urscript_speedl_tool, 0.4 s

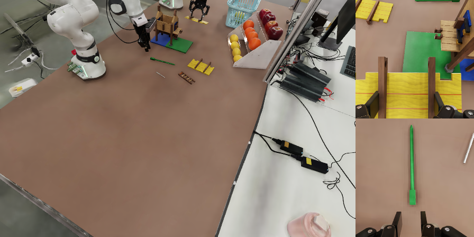R -150 781 1111, 25 96 -8, -29 -1 -96, 28. L 180 711 1396, -23 85 -48, -93 -5 36, 74. Camera 862, 5 82 58, 100 -6 0

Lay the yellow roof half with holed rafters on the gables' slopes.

speedl(in_tool([-0.001, 0.000, 0.000, 0.00, 0.00, 0.00]), a=5) # right
rq_move(175) # right
speedl(in_tool([0.094, 0.126, -0.071, -0.01, 0.36, 0.03]), a=5) # left
rq_move(79) # left
